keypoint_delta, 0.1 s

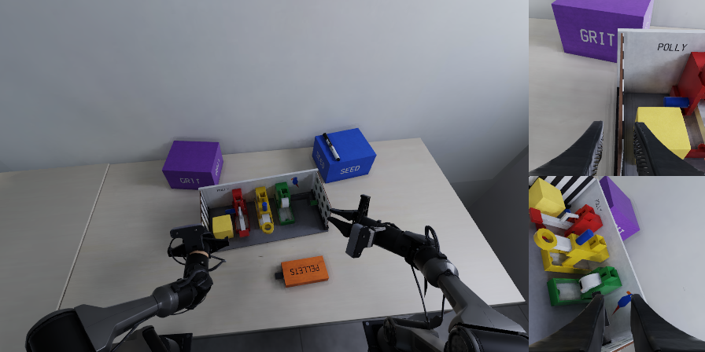R 171 653 369, -74 29 60, 21 -76 62, 19. L -212 721 359, -17 47 86, 98 1 19, 24. Camera 874, -2 79 62, 100 3 0

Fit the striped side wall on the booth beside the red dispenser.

R500500500499504497500497503 L499500500508500500499501500
